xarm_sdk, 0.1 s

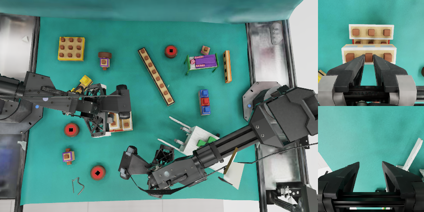R -217 -57 73, 2 -5 -100, 96 -26 3, 39. L -42 111 127, 3 -28 -96, -99 -13 1, 13. Camera -145 -12 826, 18 -5 -98, 0 -100 5
right.set_servo_cartesian([-217.2, -56.9, 73.4, 178.2, 2.2, 74.7])
right.set_gripper_position(513)
left.set_servo_cartesian([-42.4, 110.6, 126.9, 179.2, -16.4, -82.1])
left.set_gripper_position(172)

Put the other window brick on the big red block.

right.set_servo_cartesian([-217.2, -56.9, 73.2, 178.2, 2.2, 74.7])
right.set_gripper_position(506)
left.set_servo_cartesian([-47.6, 108.4, 115.9, 179.3, -15.8, -83.4])
left.set_gripper_position(0)
